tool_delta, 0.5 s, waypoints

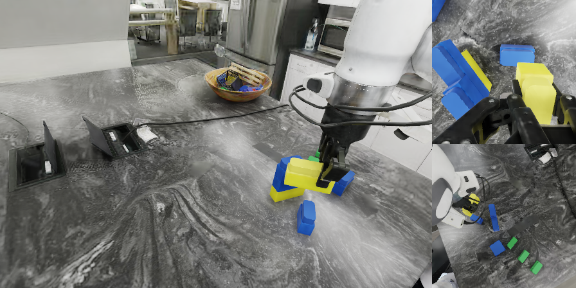R 240 325 363, 3 100 3, -25 4 -97, 32. Camera 497, 3 57 82, 100 -5 0

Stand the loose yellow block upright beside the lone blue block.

R508580583495499530468
